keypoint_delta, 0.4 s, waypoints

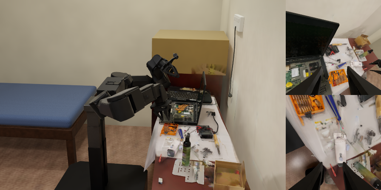R 120 653 1427, 30 95 0, 84 -27 -47, 36. L 209 518 1781, 64 42 -64, -45 -47 -76, 44. Base. Camera 807, 0 34 94, 100 0 0

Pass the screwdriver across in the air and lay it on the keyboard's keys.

R606568554431500485457522527 L500500500498498497502502503 B500500500
